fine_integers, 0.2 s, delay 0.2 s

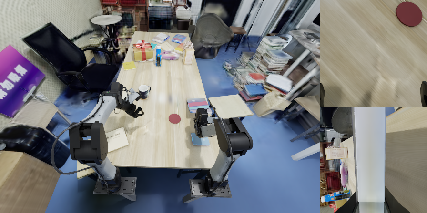R 456 -263 78, 89 -30 -36, -37 2 -93, 18. L 386 170 163, 36 -52 -77, -68 -72 16, 98. Camera -113 34 802, 64 -1 -77, 2 -100 3
45617,-26281,7805,-13572,17027,-12623,1780,38634,16984,16251,24804,-9042,7763,9757

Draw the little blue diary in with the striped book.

46440,-26321,8472,-13641,16638,-12569,0,38643,17015,16239,24821,-9049,7777,9798
